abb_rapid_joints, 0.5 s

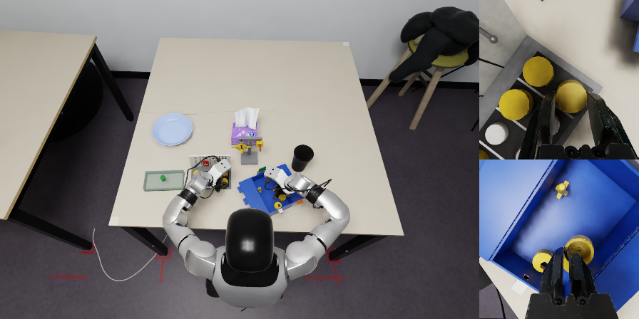R joints -81 -61 67 -4 61 63 30, 298 -114 68, 17 28 -95, 88 -48 1, 3. L joints -60 50 -44 11 -37 55 -36, 355 101 28, 34 -45 -83, -79 -61 1, 29. Camera -117 40 1077, 48 0 -87, 2 -100 1
T_ROB_R: MoveAbsJ [-80.9,-60.9,67.1,-4.4,60.9,62.5,30.2], vmax, fine, tool0;
T_ROB_R: g_MoveTo 3.4;
T_ROB_L: MoveAbsJ [-60.4,50.3,-44.1,11.0,-37.0,54.9,-35.5], vmax, fine, tool0;
T_ROB_L: g_MoveTo 29.4;

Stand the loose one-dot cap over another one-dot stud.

T_ROB_R: MoveAbsJ [-81.1,-60.8,66.9,-3.9,61.5,62.0,31.4], vmax, fine, tool0;
T_ROB_R: g_MoveTo 0.0;
T_ROB_L: g_MoveTo 0.0;
